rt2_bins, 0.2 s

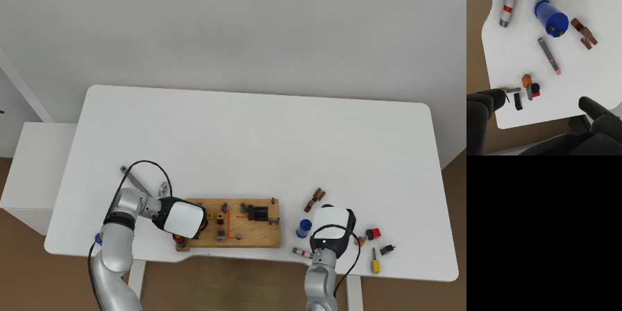R 308 -288 166, 29 -42 -86, 96 10 27, 83, tips -8 60 198, -15 163 200, -17 98 120, -37 101 116, -58 103 121. L 341 100 100, 26 -14 -95, -45 -89 1, 15, tips -6 88 195, -5 119 198, 5 92 124, 26 97 121, 46 101 126. Camera -3 -30 1193, 45 0 -89, 0 -100 0

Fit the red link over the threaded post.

0 128 128 128 128 128 128 19 128 128 128 128 128 128 128 128 128 128 128 128 128 128 128 127 127 128 128 118 122 255 128 128 128 128 128 128 128 128 128 128 128 128 128 128 128
